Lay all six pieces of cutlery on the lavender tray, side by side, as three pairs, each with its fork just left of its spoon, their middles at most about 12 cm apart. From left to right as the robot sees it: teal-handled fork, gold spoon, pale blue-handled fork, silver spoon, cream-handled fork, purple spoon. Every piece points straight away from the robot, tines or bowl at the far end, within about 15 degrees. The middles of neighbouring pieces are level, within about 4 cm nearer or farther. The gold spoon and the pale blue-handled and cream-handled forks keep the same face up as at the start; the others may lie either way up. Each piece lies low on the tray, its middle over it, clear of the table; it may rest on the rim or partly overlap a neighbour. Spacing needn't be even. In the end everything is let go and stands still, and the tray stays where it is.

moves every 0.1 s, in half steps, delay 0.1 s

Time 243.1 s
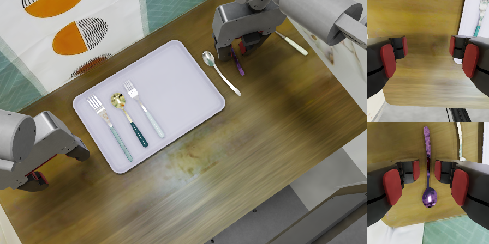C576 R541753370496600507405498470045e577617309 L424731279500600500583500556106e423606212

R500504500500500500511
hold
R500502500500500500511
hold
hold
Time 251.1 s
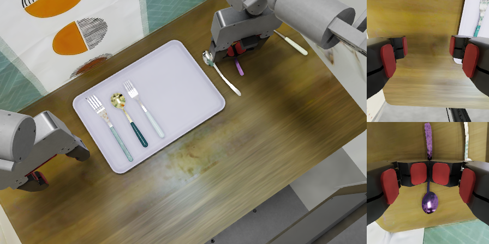C576 R541758370497600507405499470001e576620310 L424731279500600500583500556106e423606212

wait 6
R500500500500500500514
R500502500500500500506
R500500500500500500505
R500500500
R500500500500500500500
R492490504
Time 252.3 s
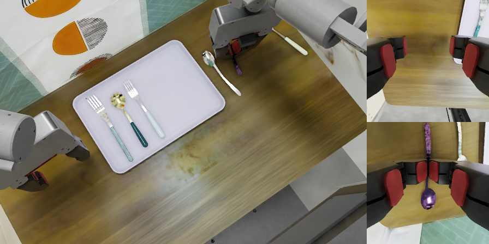C576 R539756370496600508405498470003e576619309 L424731279500600500583500556106e423606212

R496494502
R500498500500500500505
R500500500500500500505
hold
hold
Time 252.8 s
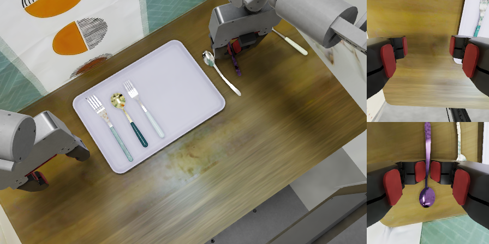C576 R539755371496600508404498470004e576618309 L424731279500600500583500556106e423606212

hold
R500500500500500500505
R500500500500500500505
hold
hold
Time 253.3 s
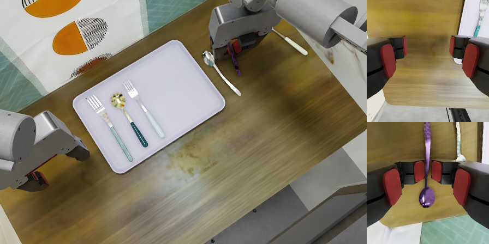C576 R538755371496600508404498470008e576618309 L424731279500600500583500556106e423606212

hold
hold
hold
R500500500500500500505
R500500500500500500505
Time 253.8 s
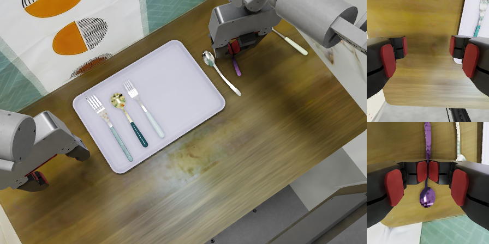C576 R538755371496600508404498470007e576618309 L424731279500600500583500556106e423606212

hold
hold
hold
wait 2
R500500500500500500505
R500500500500500500505
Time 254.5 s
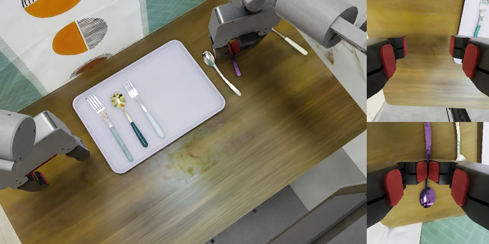C576 R538755371496600508404498470003e576618309 L424731279500600500583500556106e423606212

R501500498500500500505
R500500500500500500505
hold
hold
hold
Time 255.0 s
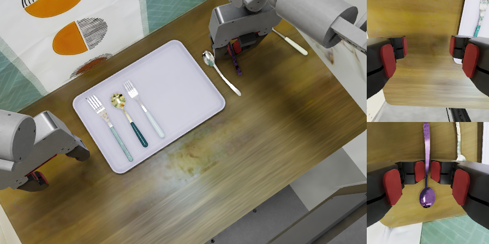C576 R539755370496600508404498470008e576618309 L424731279500600500583500556106e423606212

hold
hold
hold
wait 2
R500500500500500500505
R500500500500500500505
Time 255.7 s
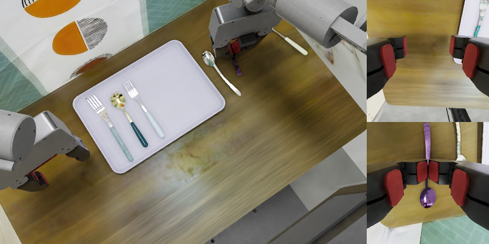C576 R539755370496600508404498470003e576618309 L424731279500600500583500556106e423606212

R498500499500500500505
R500500500500500500505
hold
hold
hold
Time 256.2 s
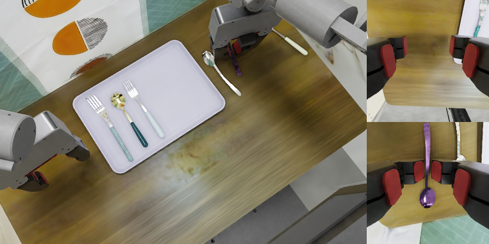C576 R539755370496600508405498470007e576618309 L424731279500600500583500556106e423606212

hold
R500500500500500500505
R500500500500500500505
hold
hold
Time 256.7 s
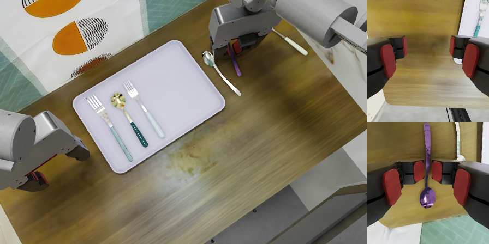C576 R539755370496600508405498470008e576618309 L424731279500600500583500556106e423606212

hold
R500488500498500499512
R500476500498500499512
R508466496498500499514
R514460493500500500514
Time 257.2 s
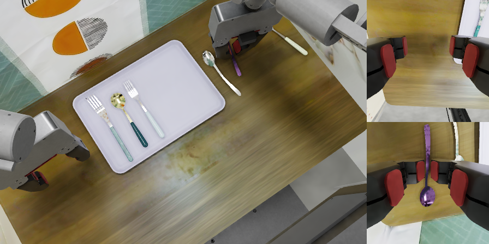C576 R539752370496600507405498470024e576618309 L424731279500600500583500556106e423606212

R509472497500500500514
R502488501500500500522
R500496500
R499500497500500500508
R500500500500500500505
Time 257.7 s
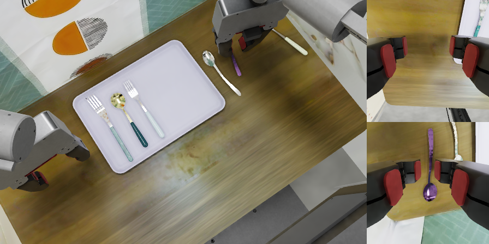C576 R541747370496600507404499470043e577614308 L424731279500600500583500556106e423606212

hold
R500500500500500500515
hold
hold
R500500500500500500521
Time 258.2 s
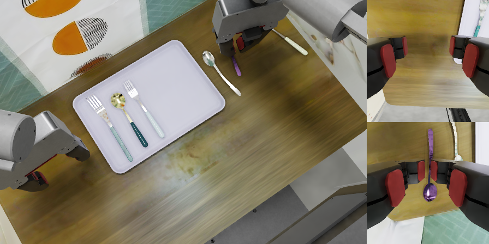C576 R541747370496600507404498471035e577614308 L424731279500600500583500556106e423606212

hold
R500500500500500500511
hold
hold
R500500500500500500512
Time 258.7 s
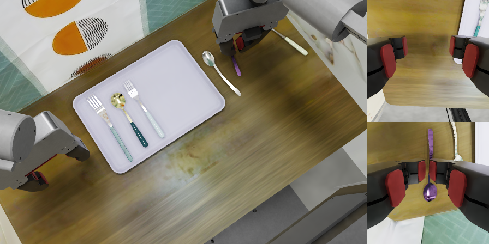C576 R541747370496600507404498471034e577614308 L424731279500600500583500556106e423606212

hold
R500500500500500500505
R500500500500500500518
hold
R500500500500500500510
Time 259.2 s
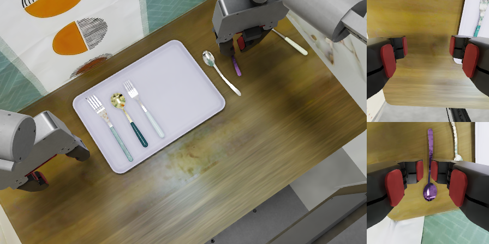C576 R541747370496600507404498471036e577614308 L424731279500600500583500556106e423606212

hold
hold
R500500500500500500515
hold
hold
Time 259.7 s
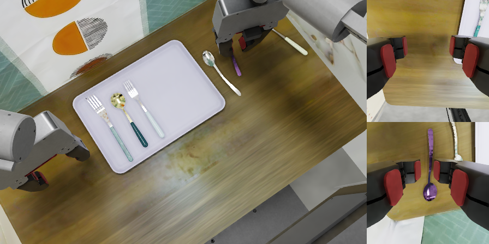C576 R541747370496600507404498471032e577614308 L424731279500600500583500556106e423606212

R500500500500500500521
hold
R500500500500500500509
R500500500500500500509
hold
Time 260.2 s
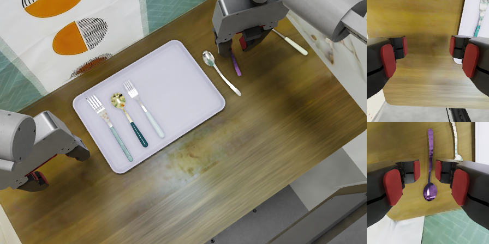C576 R541747370496600507404498470032e577614308 L424731279500600500583500556106e423606212

R500500500500500500516
hold
R500500500500500500495
R500500500500500500495
R500500500500500500495
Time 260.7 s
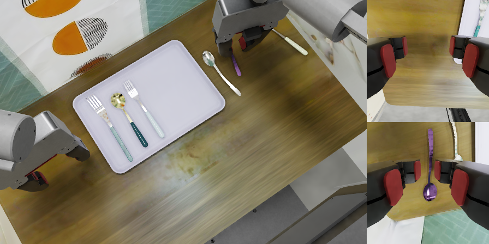C576 R541747370496600507404498470032e577614308 L424731279500600500583500556106e423606212

R500500500500500500495
R500500500500500500495
R500500500500500500496
R500500500500500500495
R500500500500500500496
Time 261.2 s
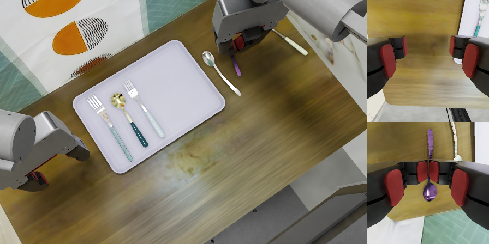C576 R540747370496600507404498471003e577614308 L424731279500600500583500556106e423606212

hold
hold
R500500500500500500507
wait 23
R493492493498492503540
R486484485494482505540
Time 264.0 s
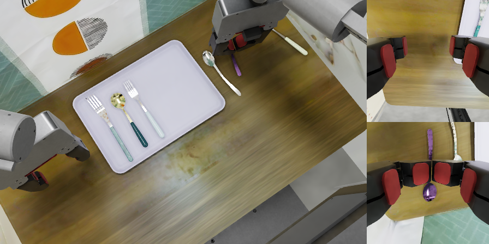C576 R540747369496600506405498469015e578614309 L424731279500600500583500556106e423606212

R475480473489468509540
R467478463484458513540
R467480463484460513540
R470482470487464513527
R480492476490474508512
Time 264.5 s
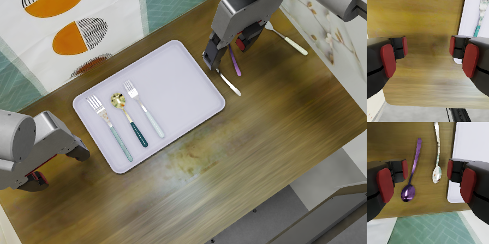C576 R533742362486599493420485442101e582612315 L424731279500600500583500556106e423606212

R487500484494482505500
R494502491496490502500
hold
hold
hold
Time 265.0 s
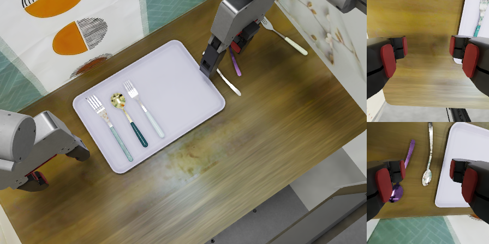C576 R530741359484598486428479434106e583615319 L424731279500600500583500556106e423606212

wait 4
R491512496
R480524494
R486528495
R495524497
R498518499
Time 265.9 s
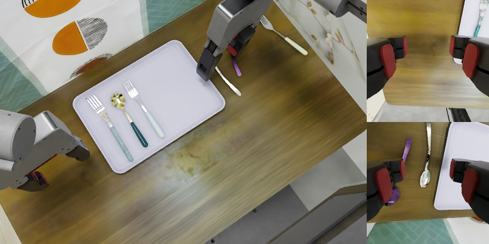C576 R528745358484598486427479434106e582618320 L424731279500600500583500556106e423606212

R500512500
R500508500
R500506500
R500504500
R500502500
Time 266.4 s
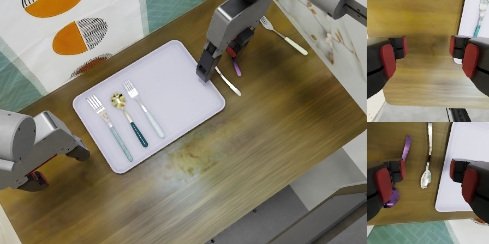C576 R528748358484598486427479435106e581619320 L424731279500600500583500556106e423606212

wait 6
R500502500
R498502499501502503500
hold
hold
hold
